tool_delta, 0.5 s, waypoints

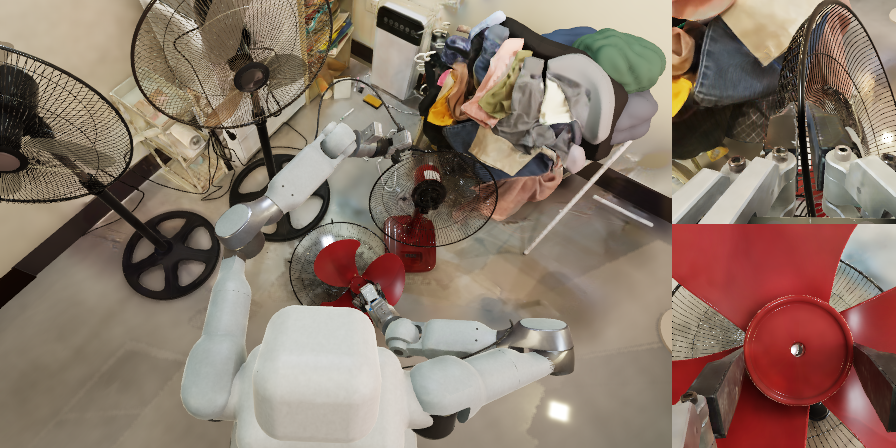R 100 1224 352, -34 64 69, 82 -16 55, 63. L 280 884 677, 90 40 18, 11 21 -97, 7. Camera 1505, 1 90 44, 100 -1 0

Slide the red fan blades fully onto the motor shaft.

R524577451477526514487 L500500500500500500493
